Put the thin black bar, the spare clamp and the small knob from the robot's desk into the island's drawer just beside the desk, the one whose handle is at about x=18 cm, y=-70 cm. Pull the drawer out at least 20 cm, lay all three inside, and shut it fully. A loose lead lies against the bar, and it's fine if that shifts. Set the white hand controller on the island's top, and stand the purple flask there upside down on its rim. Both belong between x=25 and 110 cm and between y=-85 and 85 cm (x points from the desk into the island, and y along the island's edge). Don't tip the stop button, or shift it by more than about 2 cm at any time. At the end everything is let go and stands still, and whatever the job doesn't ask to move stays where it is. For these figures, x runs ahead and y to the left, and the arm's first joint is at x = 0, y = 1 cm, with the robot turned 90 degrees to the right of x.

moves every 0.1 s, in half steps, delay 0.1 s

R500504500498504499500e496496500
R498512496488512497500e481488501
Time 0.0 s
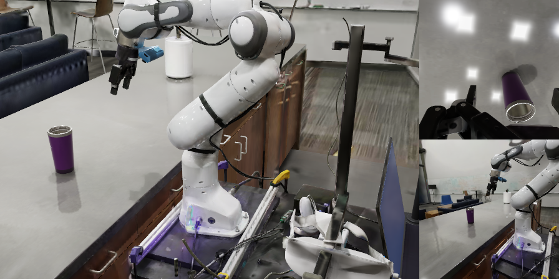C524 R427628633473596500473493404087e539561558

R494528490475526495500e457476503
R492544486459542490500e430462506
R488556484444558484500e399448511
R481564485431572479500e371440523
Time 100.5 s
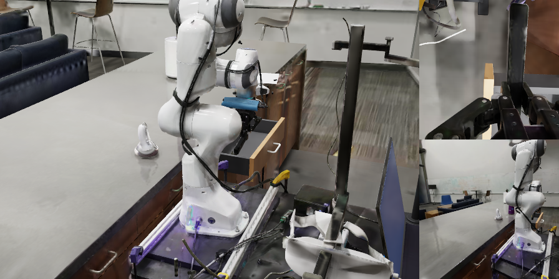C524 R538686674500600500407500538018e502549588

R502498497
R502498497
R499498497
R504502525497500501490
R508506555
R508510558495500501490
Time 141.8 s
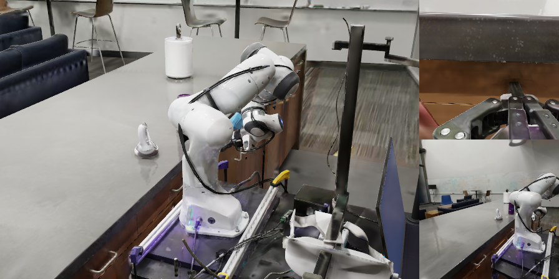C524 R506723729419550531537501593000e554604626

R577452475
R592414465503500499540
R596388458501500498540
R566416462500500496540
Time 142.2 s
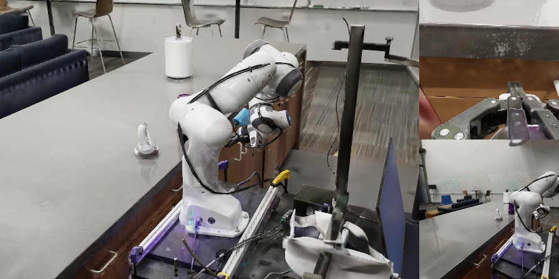C524 R515715728419548533538500592007e555600622

R533454471496500495540
R505490480496498495540
R493512489495498497540
R494518494497500498540
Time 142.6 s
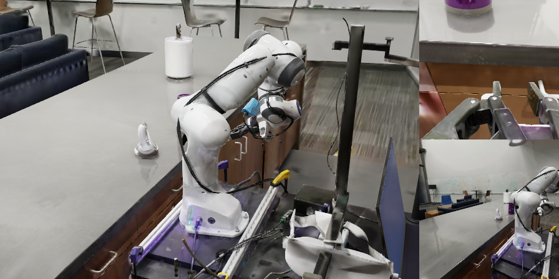C524 R522704724419549534538499593041e555592616

R502518497497500498540
R504516500498502496534
R508514502498502496525
R508514502498502496517
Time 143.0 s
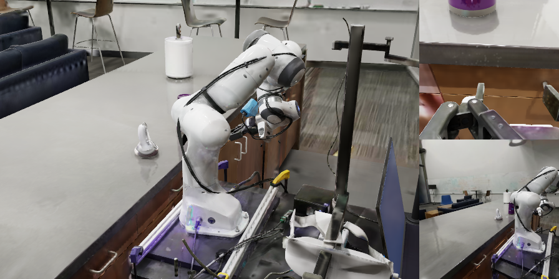C524 R521705724419548533537500593075e555591616

R508514502498502496508
R508514502
R508514502
R508514502
R508514502
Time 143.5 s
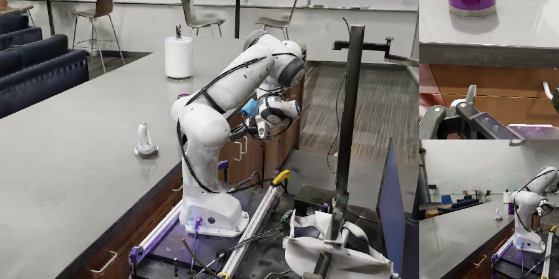C524 R521705724419548533537500593088e555591617

R505512503
R502508504
R502504504
R502500504
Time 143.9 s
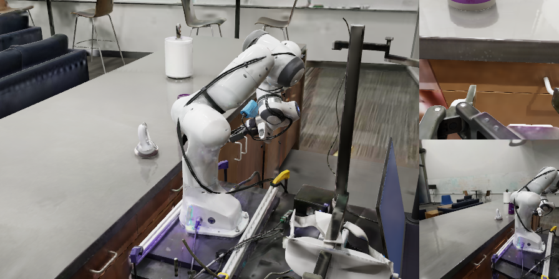C524 R521707723420550533538500593088e555592617

R502498504
R502498504
R503498502
R502498504
R502498504
R502498504
R502498504
R502498504
R502498504
hold
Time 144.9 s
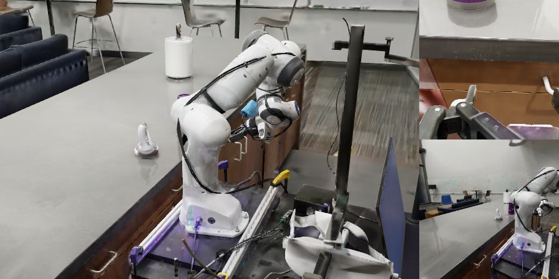C524 R522707724420550533538500593088e554592617

hold
hold
hold
hold
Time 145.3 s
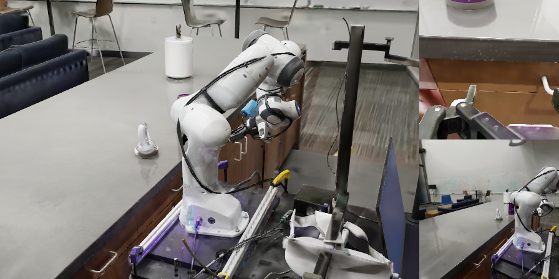C524 R522707724420550533538500592088e554592617

hold
hold
hold
hold
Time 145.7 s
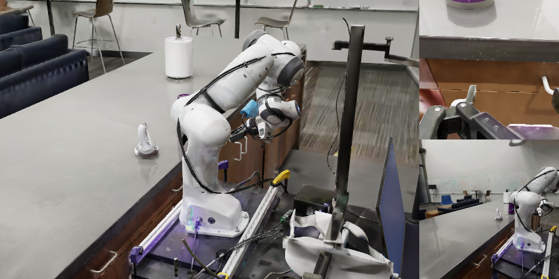C524 R522707724420551533538500592088e554592617

done
